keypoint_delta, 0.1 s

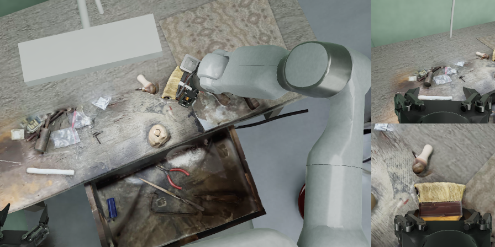R 2 1312 456, -26 95 18, 39 -7 92, 89. L -374 1106 89, 3 58 82, 100 -1 -3, 89. Camera 1330, 0 97 25, 100 0 0

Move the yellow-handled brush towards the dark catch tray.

R497502500500500501500500501
